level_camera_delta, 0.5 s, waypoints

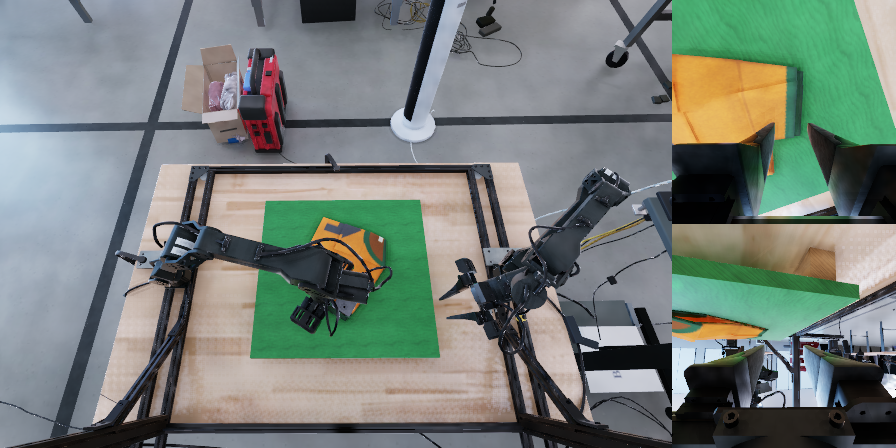R 254 778 149, -80 57 -20, 25 1 -97, 41. L -31 796 176, 7 100 2, -52 5 -85, 37. Camera 931, -1 91 42, 100 1 0

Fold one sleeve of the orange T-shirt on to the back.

R501500499500499500499 L509518495501501500499
